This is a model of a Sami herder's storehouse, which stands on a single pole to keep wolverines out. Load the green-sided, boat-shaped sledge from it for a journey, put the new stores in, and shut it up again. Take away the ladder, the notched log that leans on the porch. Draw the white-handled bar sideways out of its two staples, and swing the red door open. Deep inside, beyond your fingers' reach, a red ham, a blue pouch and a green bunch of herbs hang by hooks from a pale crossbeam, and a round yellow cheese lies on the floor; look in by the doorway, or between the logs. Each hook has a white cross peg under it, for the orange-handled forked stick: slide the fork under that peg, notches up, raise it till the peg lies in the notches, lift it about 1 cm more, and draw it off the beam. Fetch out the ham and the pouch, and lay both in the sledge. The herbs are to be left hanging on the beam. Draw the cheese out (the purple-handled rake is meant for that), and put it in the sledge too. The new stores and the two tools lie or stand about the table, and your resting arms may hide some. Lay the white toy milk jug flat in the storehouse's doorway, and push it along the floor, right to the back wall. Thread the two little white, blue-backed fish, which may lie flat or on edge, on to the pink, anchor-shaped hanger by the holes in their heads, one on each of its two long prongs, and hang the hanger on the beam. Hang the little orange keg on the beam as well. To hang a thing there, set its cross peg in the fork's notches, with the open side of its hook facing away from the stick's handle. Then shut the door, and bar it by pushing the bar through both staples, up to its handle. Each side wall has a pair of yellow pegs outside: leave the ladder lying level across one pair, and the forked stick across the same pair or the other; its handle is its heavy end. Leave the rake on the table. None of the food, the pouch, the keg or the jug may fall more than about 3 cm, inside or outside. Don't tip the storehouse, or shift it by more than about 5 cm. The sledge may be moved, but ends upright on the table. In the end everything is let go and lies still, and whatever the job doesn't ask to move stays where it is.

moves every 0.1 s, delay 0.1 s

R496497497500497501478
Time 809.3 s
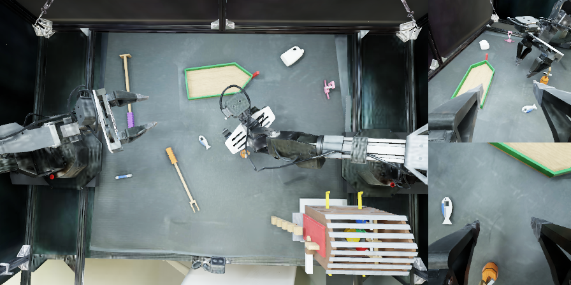C586 R506701274461585534576509565062 L453664278593521531534488407062

R491494495500494502478
R482487489499488506487
R474481485499483509500
R470475483499481512500
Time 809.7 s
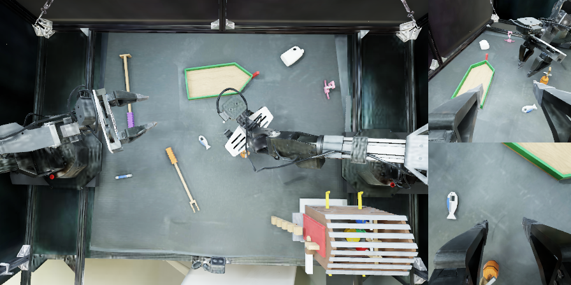C586 R504701272457585530568509573041 L453664278593521531534488407062

R468470483499480513500
R470469483498481514500
R471469484497482514500
R475470486497485513500
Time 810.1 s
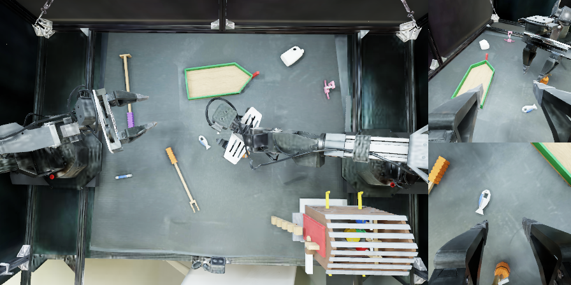C586 R497697267444581517548515587041 L453664278593521531534488407062

R477472487497487513500
R480474488497488512500
R482475490497489511500
R483475490496490511500
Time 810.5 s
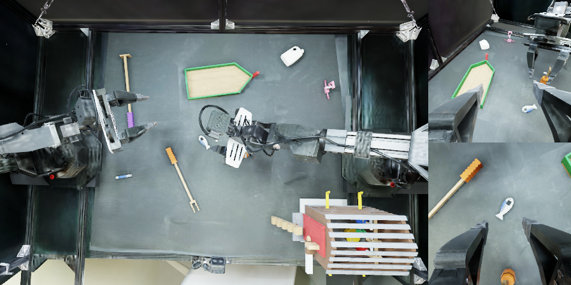C586 R491692261434575500523519595041 L453664278593521531534488407062

R484476489496489511500
R485477486496487511500
R486478485496485511500
R488480483495484511500
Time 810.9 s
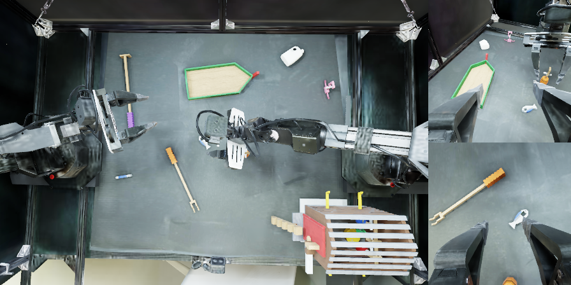C586 R488689257429569488505521598041 L453664278593521531534488407062

R489483483495483511500
R491485483495482511500
R493486482496481511500
R496488482496481510500
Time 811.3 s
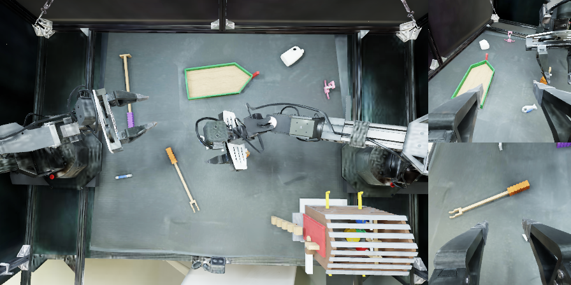C586 R486685251427560467476523594041 L453664278593521531534488407062

R498489482496481510500
R500490481497480511500
R502491482497480511500
R505492483497480510500
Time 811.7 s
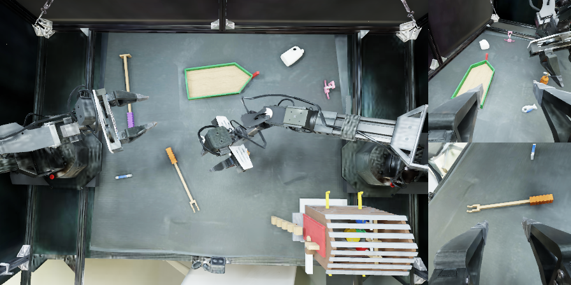C586 R486684244432551448451521584041 L453664278593521531534488407062

R507492483497480510500
R509494482498480510500
R511495482498479511500
R513497481498479510500
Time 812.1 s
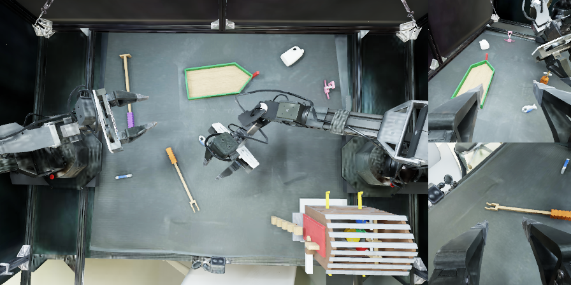C586 R490685238442543430429516569041 L453664278593521531534488407062

R515498482497479510500
R518500482497479510500
R519501483498479510500
R522502483498479510500
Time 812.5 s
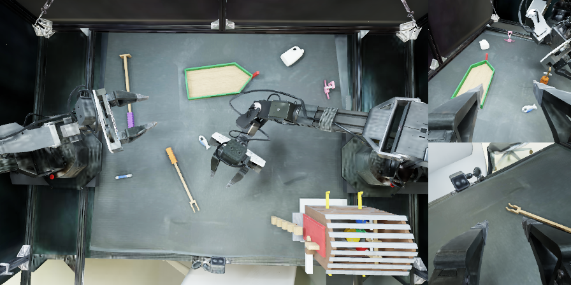C586 R496686232458536417412508547041 L453664278593521531534488407062

R524504482498479510500
R526505481498479510500
R528506480498479509500
R531508478498478509500
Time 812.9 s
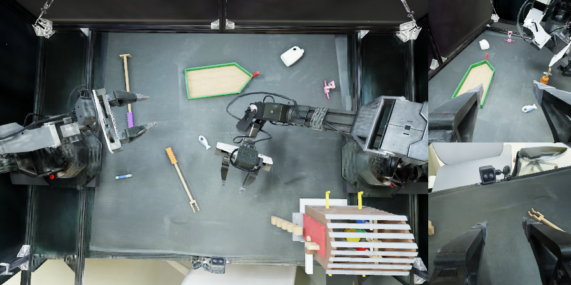C586 R504690227476531408403497524041 L453664278593521531534488407062

R534509477497478508500
R536511478497479508500
R539513479498479507500
R528508485498485504500
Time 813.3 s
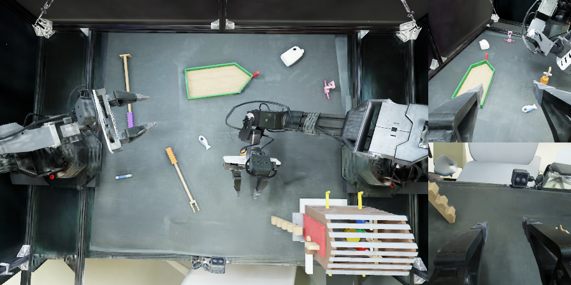C586 R515694220497529404401485499041 L453664278593521531534488407062

R528508485498486504500
R529509485498486505500
R529510485498486504500
R526508487499488503500
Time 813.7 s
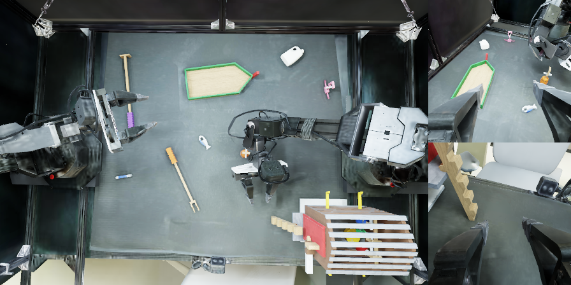C586 R523698217510529405404479484041 L453664278593521531534488407062

R522506489499491502500
R518505490499492501500
R515504492498494501500
R513502493498495500500
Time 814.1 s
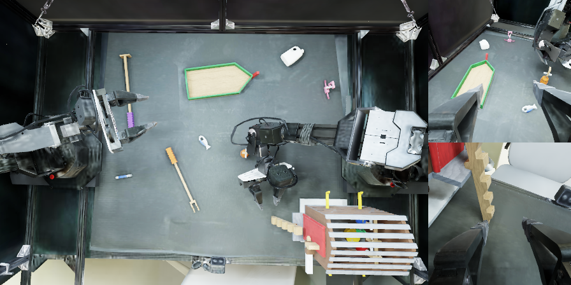C586 R531701213520529407408474472041 L453664278593521531534488407062

R511501493498496500500
R511501493499496500500
R511502493499495500500
R511502493499496500500
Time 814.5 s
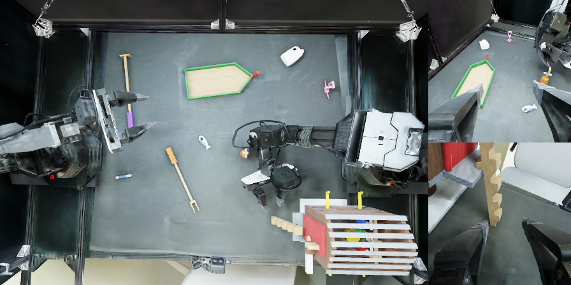C586 R533702212524529407409472468041 L453664278593521531534488407062

R508501494499497500500
R506499495
R504499497
R503498497
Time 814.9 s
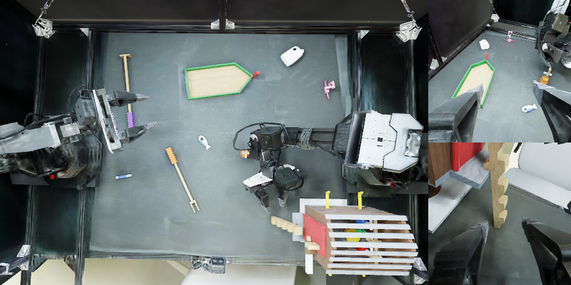C586 R535703211526530408411471465041 L453664278593521531534488407062

R502498497
R503498496
R502498497
R503498497
R503498496
R502498497
R503498497
R503498496
R502498497
R502498497
R502498496
R503498497
R503498497
R502498497
R502498497
R502498497
R502498497
R502498497
R502498497
R502498497
R502498497
R501498497
R502500494
R503501490
R505504484
R506506481
R505506483
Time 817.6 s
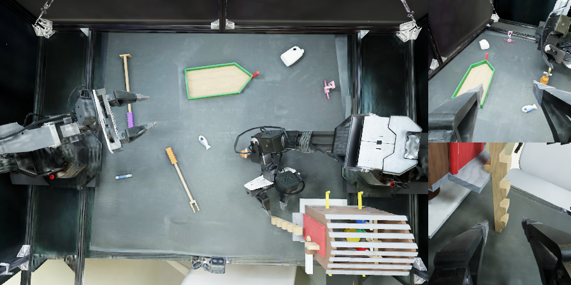C586 R537704208527529408411471465041 L453664278593521531534488407062

R505504485
R504503488
R504502489
R503501491
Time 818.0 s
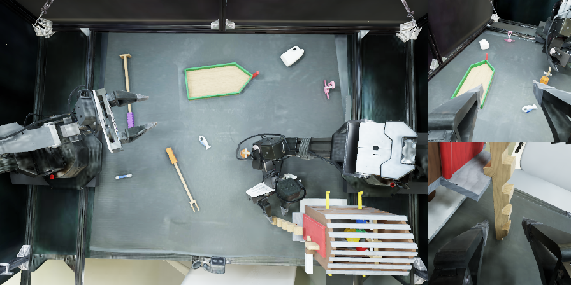C586 R538706204527530408411471465041 L453664278593521531534488407062

R503501492
R503501492
R503502490
R503501491
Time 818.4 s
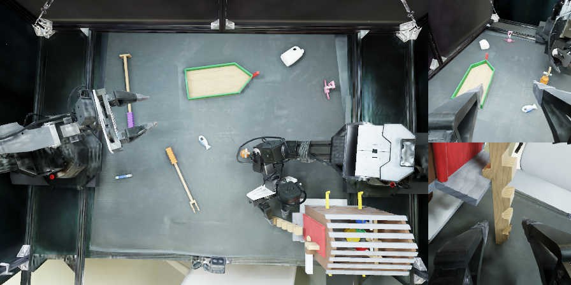C586 R538707202527530408411471465041 L453664278593521531534488407062

R503500494
R502500497
R502499498
R501499498
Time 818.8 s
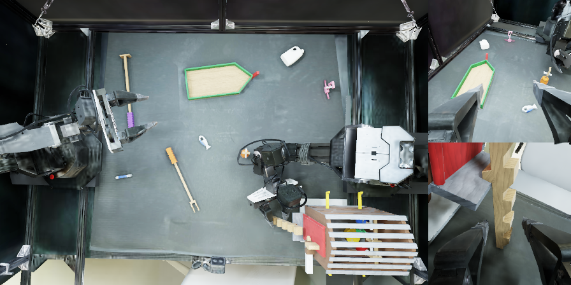C586 R539707201527529408411471465041 L453664278593521531534488407062

R501499498
R501499498
R501499498
R501499498
R501499498
R501499498
R501499498
R501499499
hold
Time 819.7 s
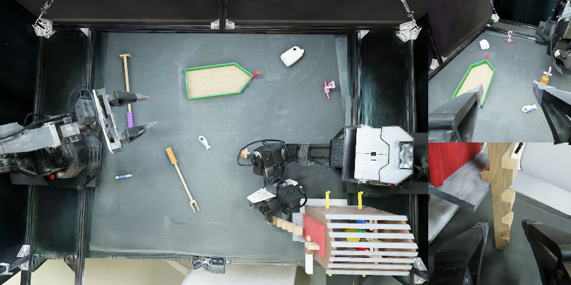C586 R539707200527529408411471465041 L453664278593521531534488407062

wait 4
R501500500499500499460
R500500500500500499460
R500500500500500499474
R500500500500500500481
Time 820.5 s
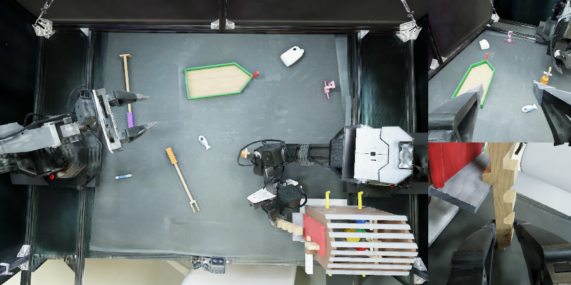C586 R539707200527528408411472465019 L453664278593521531534488407062

R501500499500500500481
R500500500500500500481
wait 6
R498499500
R495497500
R489494500
R483491500
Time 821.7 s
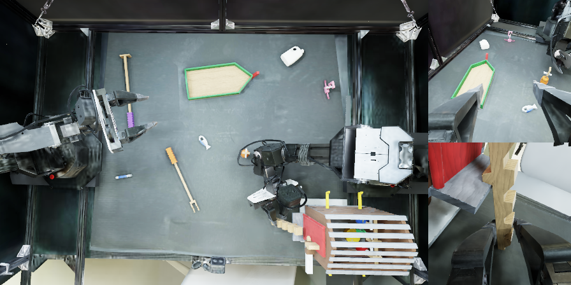C586 R539707200527528408411472465019 L453664278593521531534488407062

R480485511
R479481522
R484485521
R486482528500501500490
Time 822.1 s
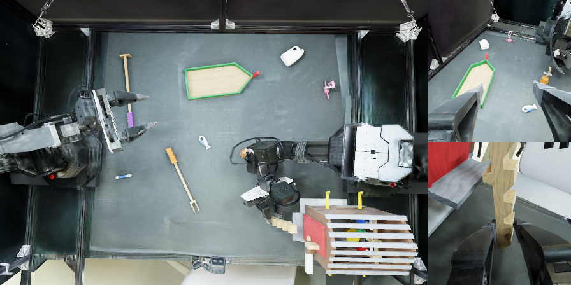C586 R534703203529527408411473464019 L453664278593521531534488407062

R489478532501501499490
R488475536
R497469544502503494490
R506463548503503488490
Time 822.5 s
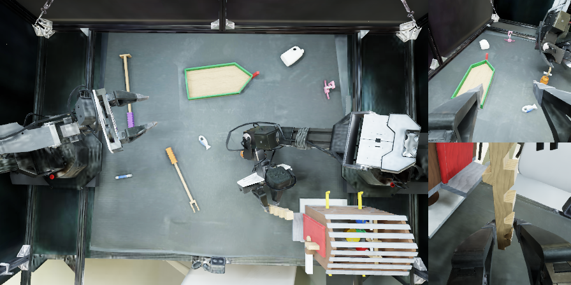C586 R532697213530526408409478465019 L453664278593521531534488407062

R513460551504504484490
R515460551504504484490
R516463548504504483490
R518464545504504483490
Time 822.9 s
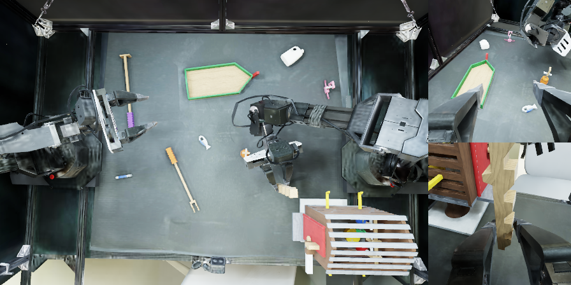C586 R537687227531522408405497468019 L453664278593521531534488407062

R518467540504503483490
R518469537504503482490
R518472532504504482490
R518474528504504482490
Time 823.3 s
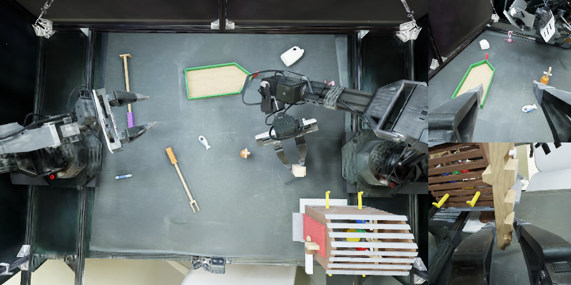C586 R546676242533516407408526472019 L453664278593521531534488407062

R518477524504504483490
R519478520504504482490
R520482516505504482490
R521484512504504482490
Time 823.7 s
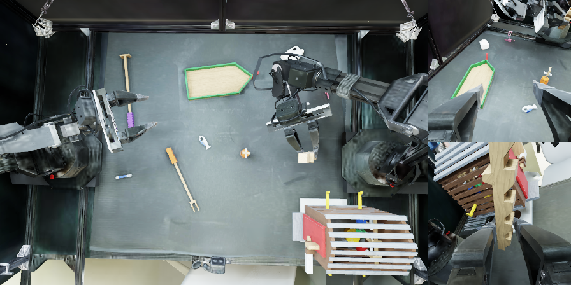C586 R553668250532511406416549477019 L453664278593521531534488407062

R521487507504504482490
R521489503504504481490
R520492498504504481490
R521494495504504481490
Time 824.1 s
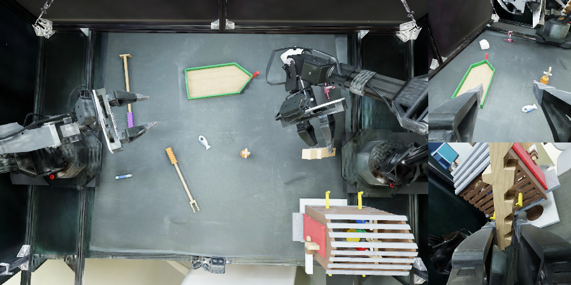C586 R560664251531506405431570482019 L453664278593521531534488407062

R521497491503504481490
R520499487503504481490
R520502483504505481490
R520505479504505482490
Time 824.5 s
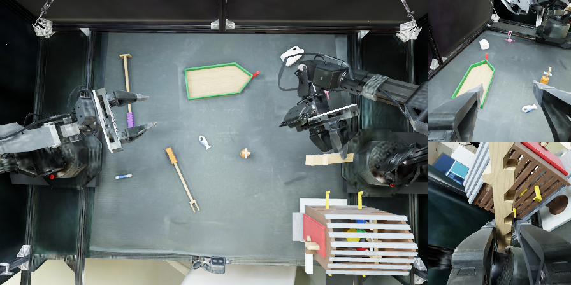C586 R567663248529502404449585486019 L453664278593521531534488407062

R520508475504505482490
R519510471504504481490
R518512468504504482490
R516512468503503485490
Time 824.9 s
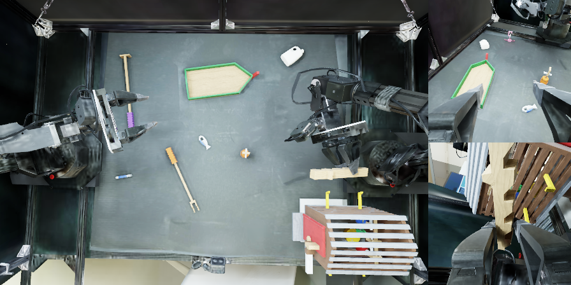C586 R575665238524499403475596492019 L453664278593521531534488407062

R512510473502503488490
R510509478502502491490
R507508482502502493490
R505507485501502495490
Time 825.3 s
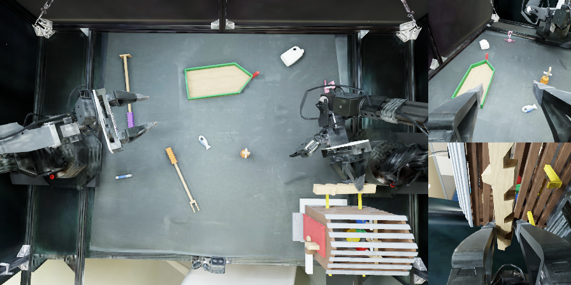C586 R580668229521497402490599495019 L453664278593521531534488407062

R504506487501501495490
R503505489501501497490
R503504491501501497490
R503504492
